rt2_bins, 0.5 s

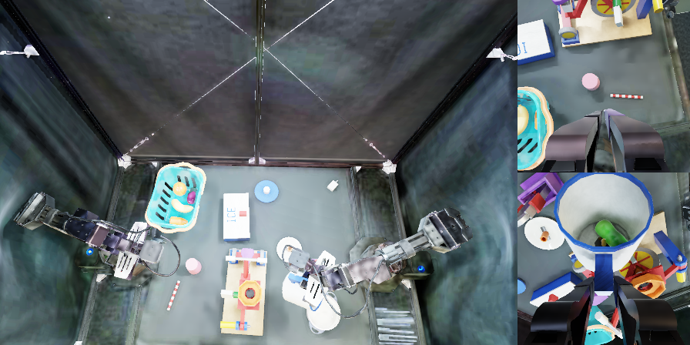R -97 -147 255, 6 37 -93, -88 45 12, 17. L -50 297 305, -7 -39 -92, -98 19 0, 0. Camera -229 5 1247, 44 -1 -90, 2 -100 2

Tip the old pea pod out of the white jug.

0 106 125 105 129 113 153 255 128 128 128 128 128 128 255
